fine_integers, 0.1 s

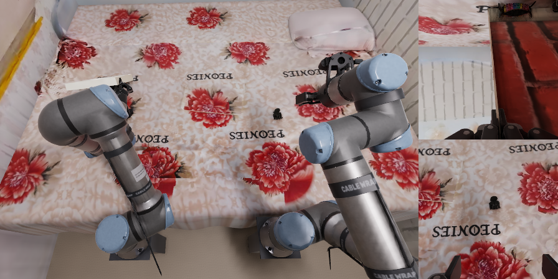R 375 -373 417, 46 -3 -89, -2 -100 2, 88. L 702 418 195, 98 17 -7, -17 99 0, 4. Camera -85 -23 999, 49 0 -87, -1 -100 -1
37471,-37309,41673,30278,-195,7428,8759,70181,41778,19511,-1347,16370,1317,402

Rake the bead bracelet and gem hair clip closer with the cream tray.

37473,-37309,41675,30278,-196,7429,8760,69452,41552,22063,-1222,16328,1402,8
